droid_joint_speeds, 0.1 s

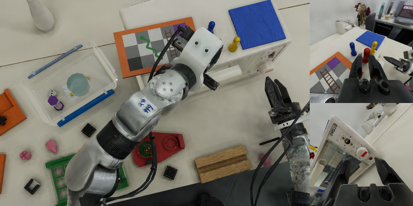R joints -6 -29 -24 7 81 19 18, 326 -293 78, 100 6 -2, 2 -63 -78, 49. L joints -95 11 -39 27 -61 48 7, 385 -155 215, 55 -74 -39, -80 -60 1, 10. Camera 142 16 819, 25 -5 -97, -21 -98 0

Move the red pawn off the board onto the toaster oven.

[0.00, 0.00, 0.00, 0.00, 0.00, 0.00, 0.00, 0.39, 0.03, -0.04, -0.05, 0.05, 0.05, -0.08, -0.05, 1.00]
